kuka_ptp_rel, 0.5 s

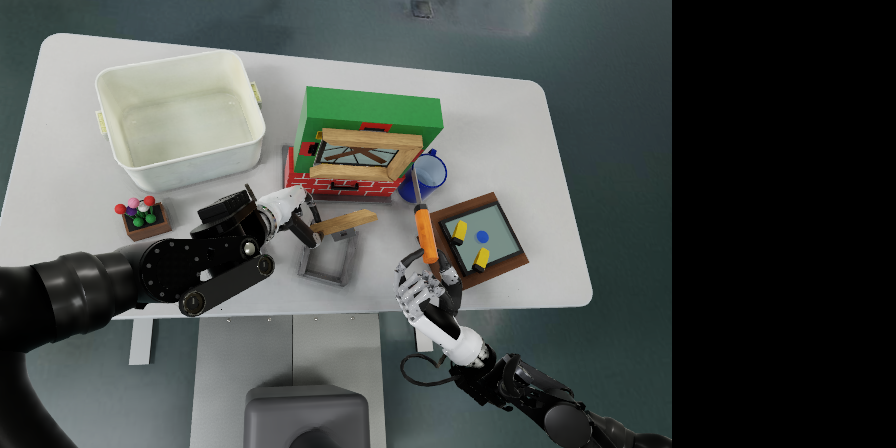R joints 9 -29 31 101 96 16 -36, 341 -74 222, 99 3 12, -2 100 -8, 17, tips -63 125 174, -72 165 192, -67 123 143, -86 121 132, -107 126 124. L joints -81 32 11 -95 25 13 27, 402 67 106, -15 -83 -53, 92 8 -38, 18, tips 31 116 190, 33 172 200, 40 128 150, 61 130 141, 82 136 135. Camera 195 170 748, 31 -19 -93, 0 -98 20

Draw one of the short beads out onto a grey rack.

R: PTP_REL {A1 -0.22, A2 0.09, A3 0.30, A4 0.02, A5 -0.19, A6 -0.25, A7 0.05}
R: GRIP(0.0)
L: PTP_REL {A1 -5.54, A2 -5.07, A3 7.26, A4 0.01, A5 14.39, A6 0.91, A7 2.42}
L: GRIP(0.0)
